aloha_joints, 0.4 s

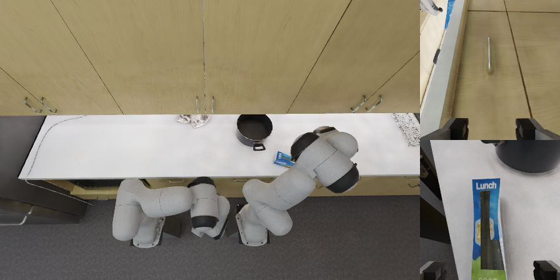R joints -57 13 3 -134 26 130 -98, 312 -642 127, 15 40 -91, 93 -36 0, 77. L joints -87 68 -5 -125 120 82 -53, 159 -113 -109, 86 -50 -5, -4 4 -100, 40. Camera -160 -46 1230, 48 -1 -88, -1 -100 1
[-1.527, 1.179, -0.088, -2.187, 2.096, 1.440, -0.918, 0.52, -0.993, 0.235, 0.046, -2.334, 0.461, 2.263, -1.707, 0.98]

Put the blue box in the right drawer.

[-1.552, 1.198, 0.027, -2.107, 2.330, 1.503, -0.911, 0.52, -0.993, 0.231, 0.046, -2.339, 0.461, 2.261, -1.706, 1.00]
